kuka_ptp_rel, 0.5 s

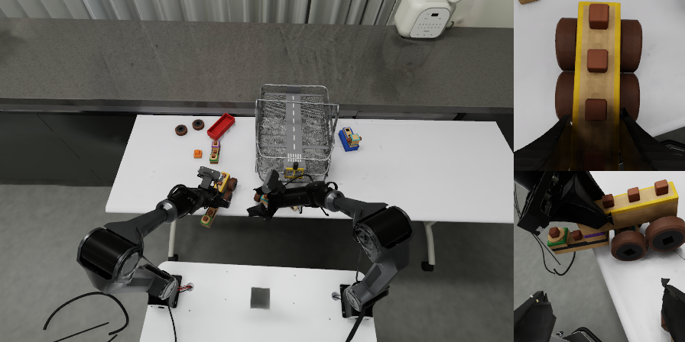R joints 31 101 -48 91 44 -109, 261 30 112, 9 85 -52, 93 -25 -25, 80. L joints -23 83 -36 6 17 -11, 292 170 81, 49 -16 -86, -31 -95 0, 31. Camera -130 -2 938, 52 3 -85, 5 -100 -1

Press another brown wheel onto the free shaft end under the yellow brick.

L: PTP_REL {A1 -0.07, A2 -0.03, A3 0.05, A4 0.13, A5 0.01, A6 -0.18}
L: GRIP(17.1)
